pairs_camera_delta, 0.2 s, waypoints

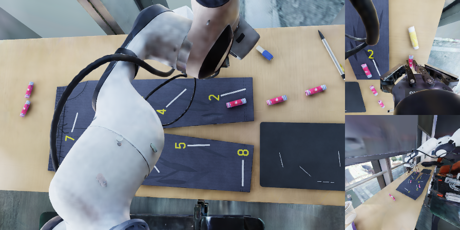R 135 -174 869, 20 10 97, -7 -99 12, 16. Camera 850, -17 -17 -97

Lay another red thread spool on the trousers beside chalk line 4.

position x=-1 y=-1 z=-1 rotation rx=+0.2 ry=-0.2 rz=-0.1 grip=-16
